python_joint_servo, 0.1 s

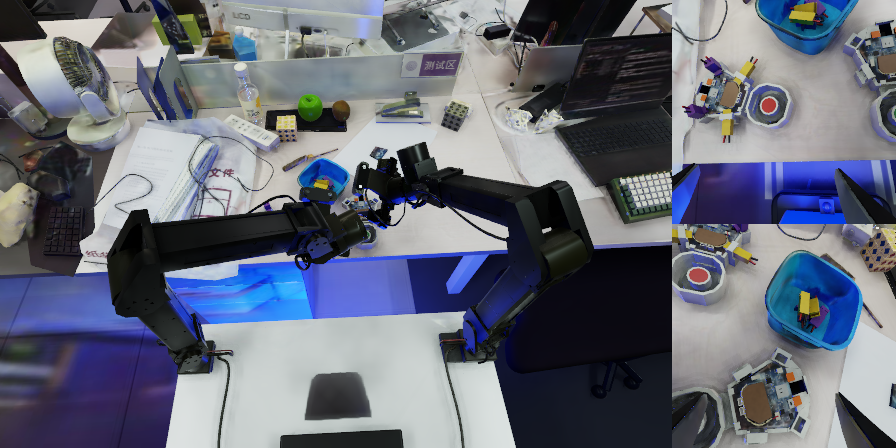R joints 20 91 52 -9 -26 -50, 346 -88 100, 37 62 -69, 93 -26 27, 87. L joints -66 96 71 -56 -40 -55, 228 50 132, 61 16 -78, -7 -97 -25, 87. Camera -171 -9 830, 52 0 -85, -4 -100 -2
right.servo_j([0.357, 1.585, 0.899, -0.158, -0.462, -0.876])
right.gripper.move(0.087)
left.servo_j([-1.156, 1.670, 1.239, -0.986, -0.702, -0.956])
left.gripper.move(0.087)

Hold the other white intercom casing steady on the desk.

right.servo_j([0.558, 1.632, 0.761, 0.223, -0.444, -0.517])
right.gripper.move(0.088)
left.servo_j([-0.823, 1.492, 1.245, -0.999, -0.358, -0.220])
left.gripper.move(0.088)
